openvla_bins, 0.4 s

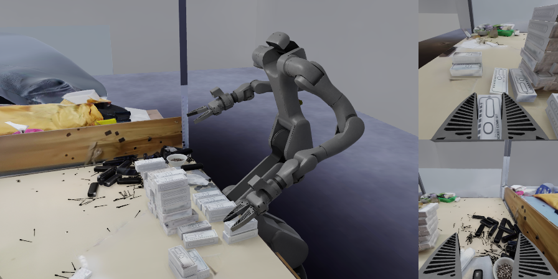R -91 -114 2131, -88 45 -16, -33 -33 89, 119. L 83 328 1562, -78 61 -18, -43 -31 85, 51. Camera 921, 0 -94 -34

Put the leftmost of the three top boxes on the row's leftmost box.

128 128 128 128 128 128 253 128 131 129 128 128 128 98
